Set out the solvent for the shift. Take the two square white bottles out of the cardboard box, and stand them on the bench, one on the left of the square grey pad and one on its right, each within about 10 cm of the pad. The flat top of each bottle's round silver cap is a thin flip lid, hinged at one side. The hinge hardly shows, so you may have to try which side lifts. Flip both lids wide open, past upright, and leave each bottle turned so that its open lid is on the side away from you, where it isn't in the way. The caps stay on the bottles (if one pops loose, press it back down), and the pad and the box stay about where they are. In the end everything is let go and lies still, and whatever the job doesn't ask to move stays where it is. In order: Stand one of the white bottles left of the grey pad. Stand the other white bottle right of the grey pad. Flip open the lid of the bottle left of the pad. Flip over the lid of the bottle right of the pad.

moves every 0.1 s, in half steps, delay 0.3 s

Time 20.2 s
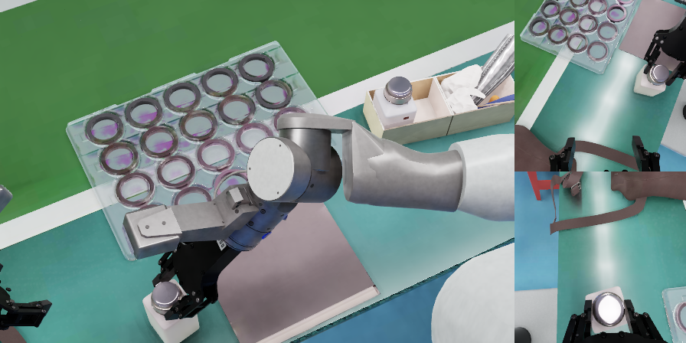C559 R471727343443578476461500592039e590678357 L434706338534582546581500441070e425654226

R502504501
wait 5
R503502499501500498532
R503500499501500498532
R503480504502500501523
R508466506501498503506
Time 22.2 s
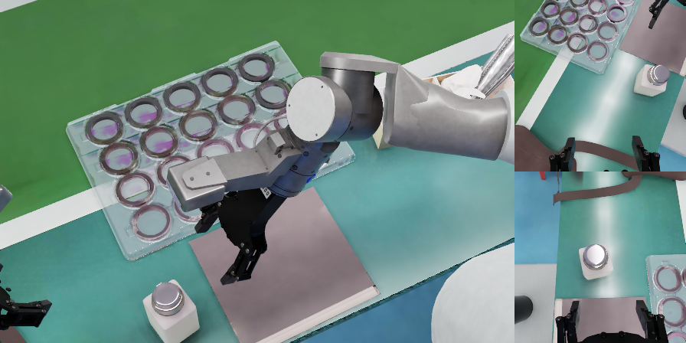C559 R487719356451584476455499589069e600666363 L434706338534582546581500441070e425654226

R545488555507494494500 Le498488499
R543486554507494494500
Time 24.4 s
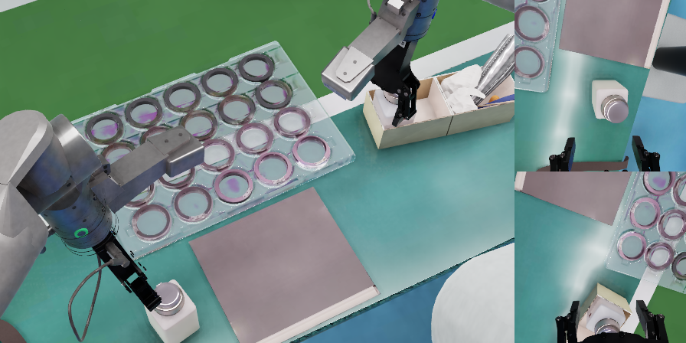C559 R542719413490599492426498567069e610638368 L465717344519598496564484425070e426645271

R512500521504492495500 L513508502494502504500e512474526
R507500517504494497500e485480499 L511506501495502502500e511470523
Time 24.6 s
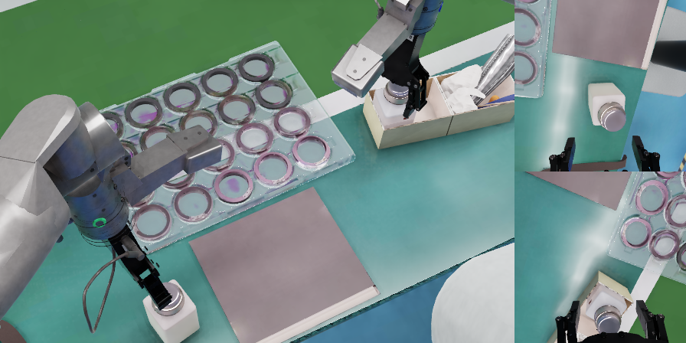C559 R546720417494600495424499565069e609636368 L467718345517598491563482424070e428643276

R505498513504496497500e485474499 L500504504496502503500
R507496514504494495500 L503504504496502503500
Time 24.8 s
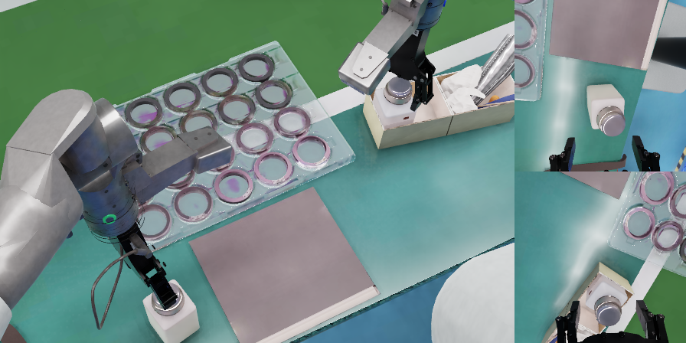C559 R548720419496600497423499563069e608635368 L469719345515598488562481424070e429641279

R502494510503496499500 L506502501
R501498507503496499500 L507502499e509476513
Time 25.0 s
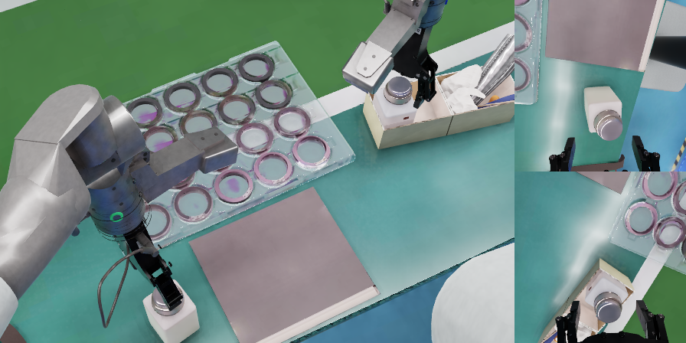C559 R549721421497600497422500562069e607634368 L469720345515598487562481424070e430638281

R502498510503496499500e487480498 L506502501497502501500e511470514
R504498511503496499500e485478499 L501502503497504505500
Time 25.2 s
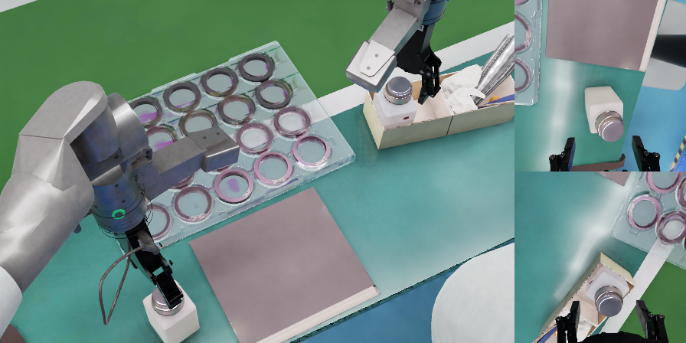C559 R550721422499600498421500562069e606632368 L470720346514598486562480424070e431638282

R502494510504496497500
R495494502
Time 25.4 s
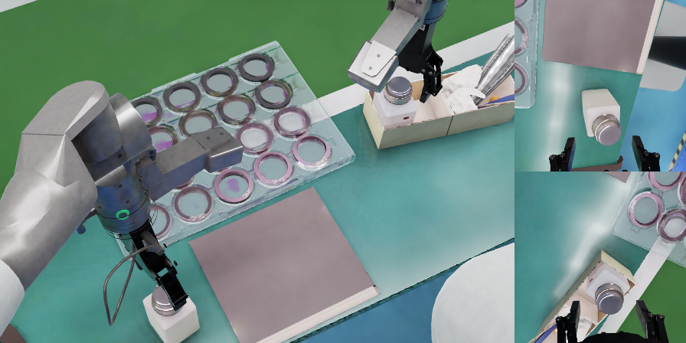C559 R551721423499600499421500561069e606632368 L471721345515598485562479424070e432636283

R489496499 Le505488504
R490496498 Le505488504
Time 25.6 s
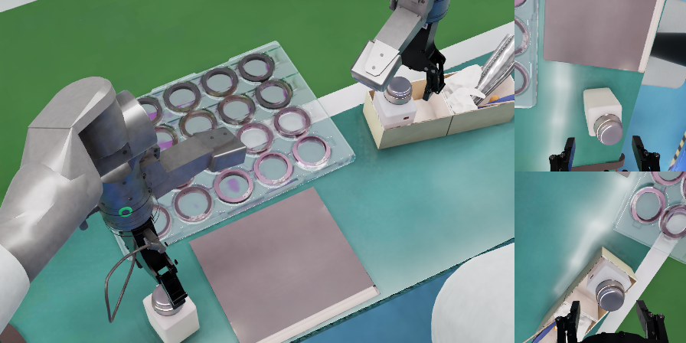C559 R553721424500600500420500560069e605630368 L471721346513598484561480423070e433634284

R490496498
R491498496
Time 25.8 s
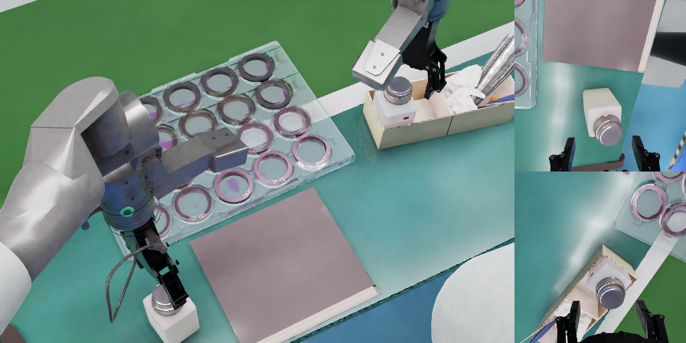C559 R553721424501600500420501560069e604630368 L471721346513598484561480423070e433634284

R491496496
R490496498
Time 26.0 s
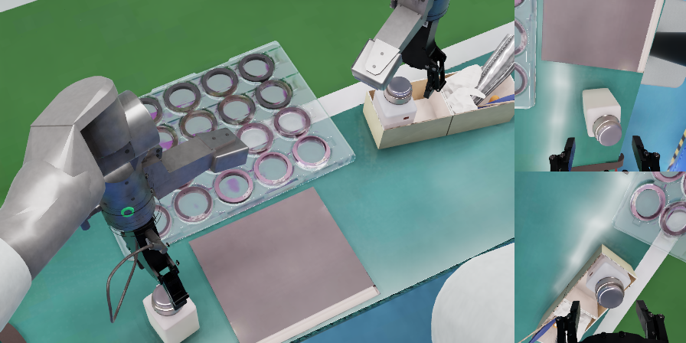C559 R553721424501600500420501560069e604630368 L471721346513598484561480424070e433633285

R492496498
R492498498
R491498496
R491498496
R493498497
R492496498
R492496498
R488516497501498503494
R485534495501496503494
R490536493500496500488
R492524494498498499488 Le508474506
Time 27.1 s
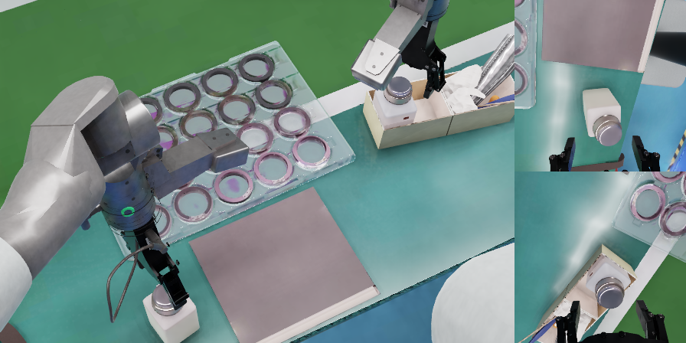C559 R552721425500600500420500560069e604630368 L471721346513598484561480423070e433633285

R493510497499498502488 L498508499e510472507
R491502496499498502488 L490512498499502502500
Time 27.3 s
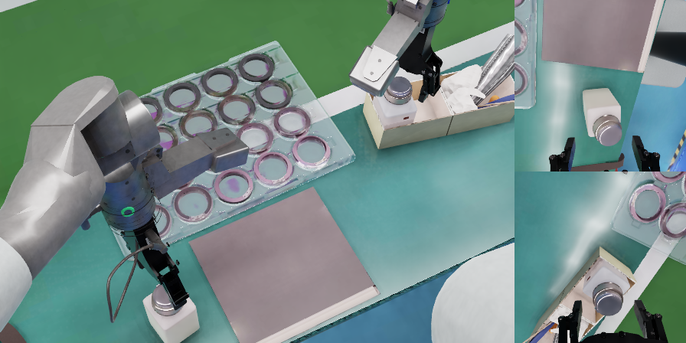C559 R552725424500600501420499560063e604631368 L471721346513598484561480423070e433632285

R491500496499498502488e491488500 L495522496
R493500497500498500488e489488499 L500528496500502500500
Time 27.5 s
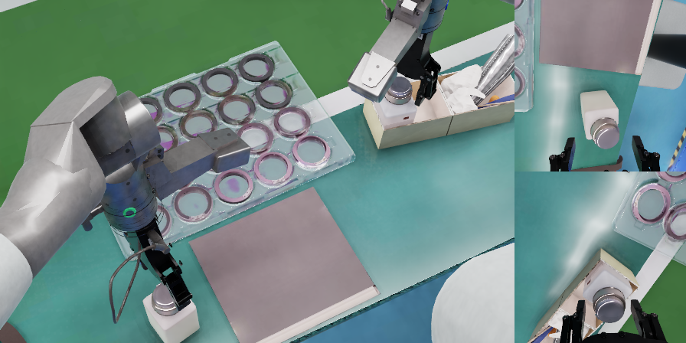C559 R552727424500600501420500560055e603632368 L472721346514598484561479423070e434630285

R494494499501498498488 L503524495e507494508
R492494498500498500488 L503516495e509484509
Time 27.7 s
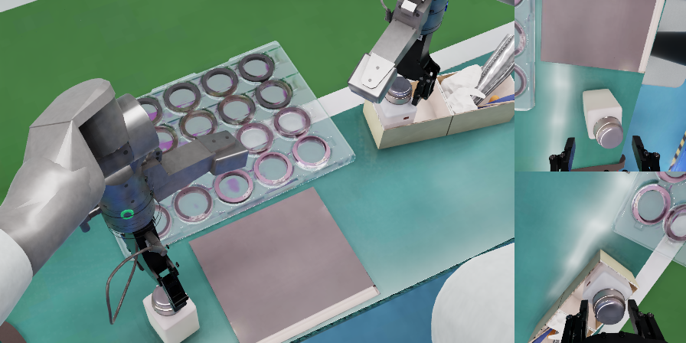C559 R552727424500600500420500560046e603632368 L471723346513598484560479423070e434629286

R494486499501498503488 L492504503
R494478499501498503494 L490502506
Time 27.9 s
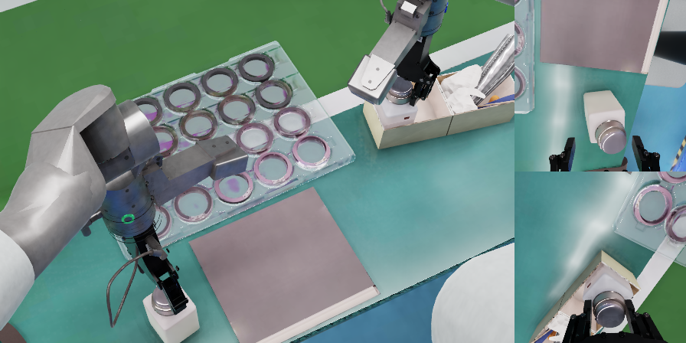C559 R552727424501600500420500560039e602631368 L471725345513598484560479423070e435630286

R495450502501500503494 L490500511
R495430502499500502494 L491500509
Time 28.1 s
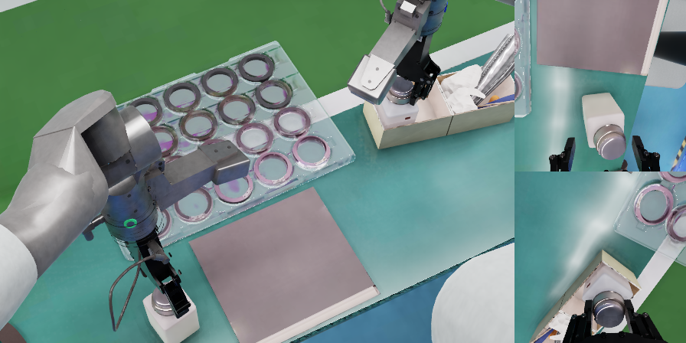C559 R552727424501600500420501559038e602631368 L471726345513598484560479422070e435629287

R492446503501498503504 L496500505e511484510
R489446499503494504500 L496498505e511478510
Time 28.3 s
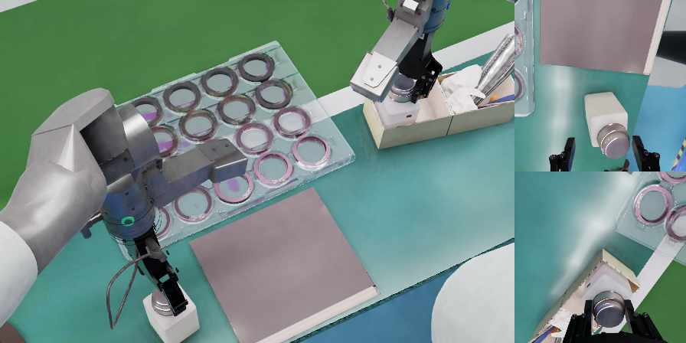C559 R552725424501600500420501559038e603630368 L470726346513598484560480422070e436628287

R491434491501490503500 L491494505
R490444498501494503500 L492494503
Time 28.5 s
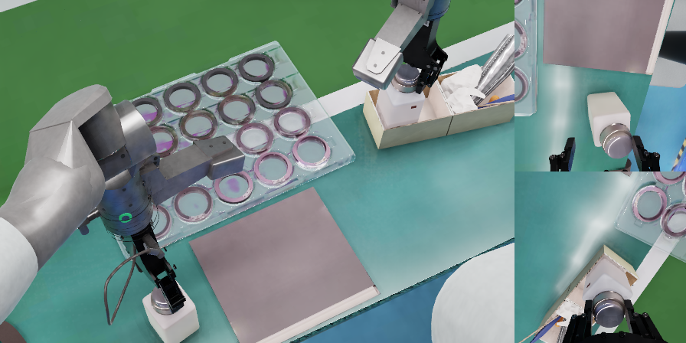C559 R553719424501600500420501560038e604627368 L470727347513598484560479423070e436628288

R488464488501484503500 L496492503
R491478473500472500500 L496488505
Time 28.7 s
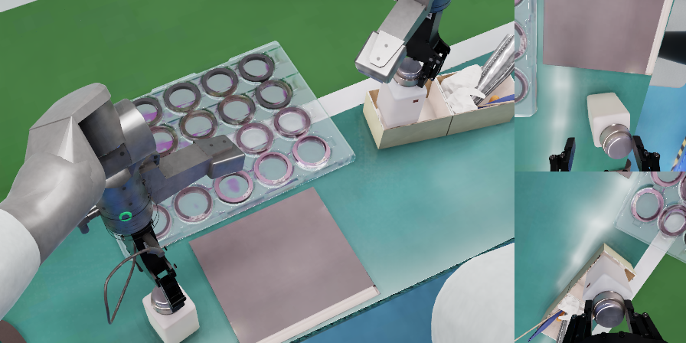C559 R553714423501600500419501558038e605625367 L470726347513598484560479422070e437626289

R489482466501464503500e513472491 L494484508
R490490464501460503500e515474492 L492482507e513476506
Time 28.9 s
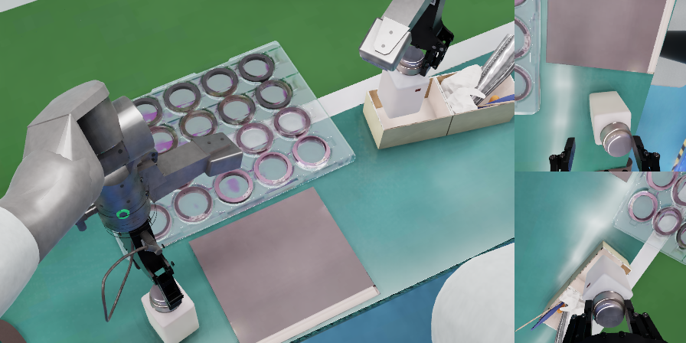C559 R553710423500600500417500556038e606623367 L469726348513598484560480422070e438625289

R494492462500460500500 L491482509e514474507
R491494463500460500500 L485480513
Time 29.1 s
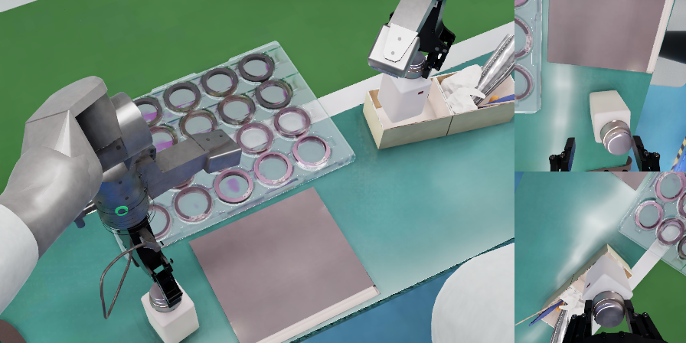C559 R552708420500600500411500547038e607621366 L469724348513598484560479423070e438624289

R489494462501460503500 L487482514
R489494462501460503500 L486484515
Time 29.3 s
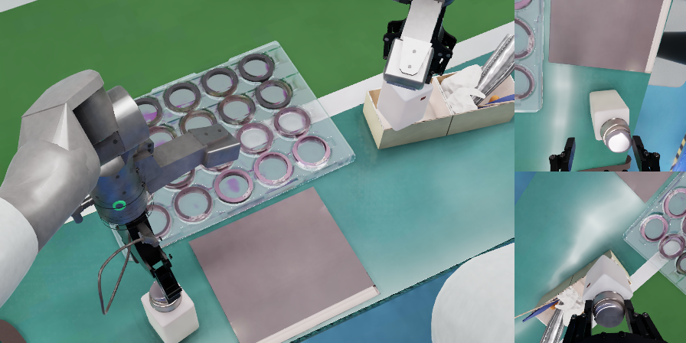C559 R552708417501600500406501534038e609619365 L469723349514598484560479423070e439622289

R490494460499458502500 L485490517
R490494460499458502500 L484494519
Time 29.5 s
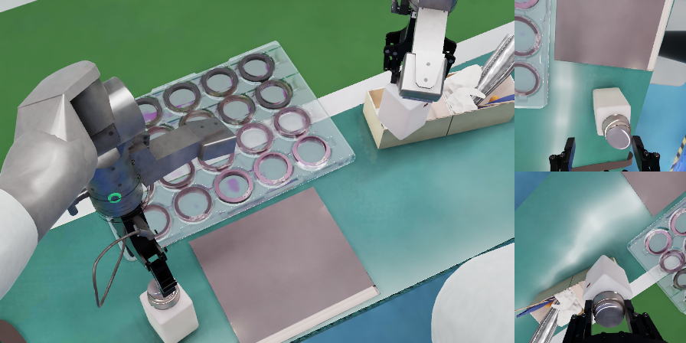C559 R552708413501600500402501520038e610618365 L467721350513598484560479422070e440620290

R488494461501460503500 L482500520
R488496461501460503500 L482504520
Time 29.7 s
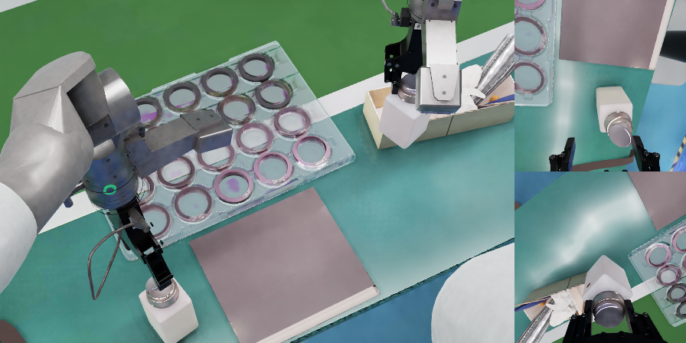C559 R552708409501600500400501506038e612617364 L466719352513598484560479422070e441620290

R488498459499458502500 L482506518
R490500460499460502500 L485504517
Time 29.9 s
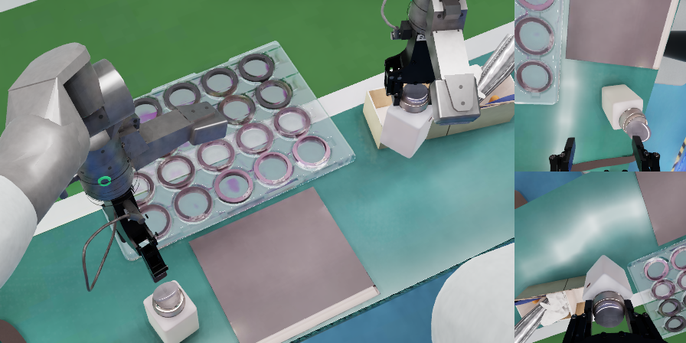C559 R552708406501600500400501492038e614617364 L465719354513598484560480422070e442620291

R488502461501460503500 L487494514
R488506459501458503500 L490486511
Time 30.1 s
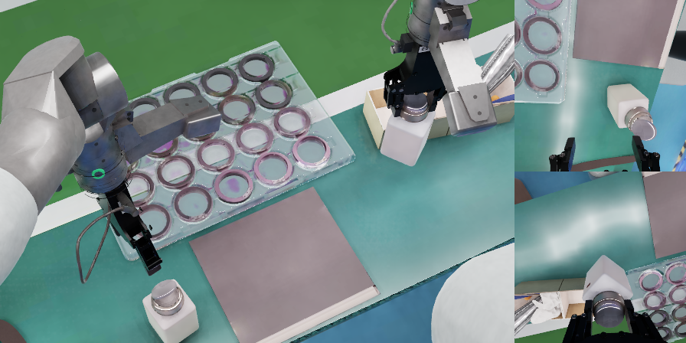C559 R551709402501600500403501478038e615617363 L463719356513598484560480422070e443620293

R489512457499458502500 L487468509506500505500
R492516456497460501500 L483452507513500510500
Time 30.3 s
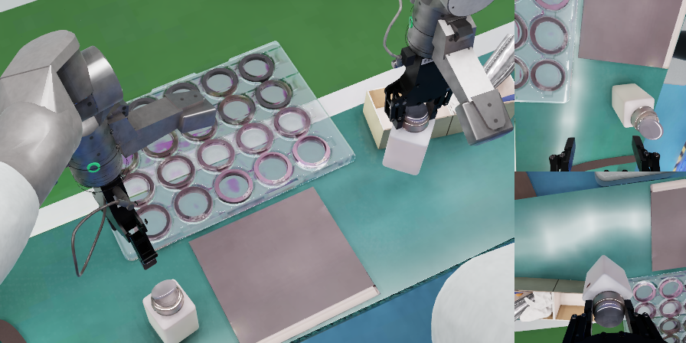C559 R551709399501600500407501464038e616617363 L461719358513598484560480422070e443621294

R489516457497460501500 L479438497516500512500
R489518457499460502500 L476432491518502513500
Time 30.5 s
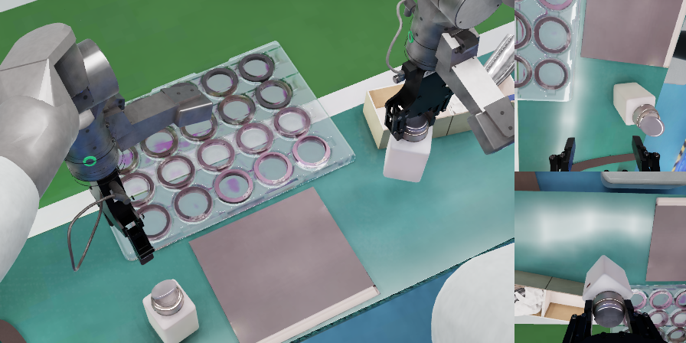C559 R550710395500600501413501451038e618618363 L460717359512598485560480422070e444620294

R492512470499476502500 L485454490512502508500
R493514468497476501500 L490464493508500506500
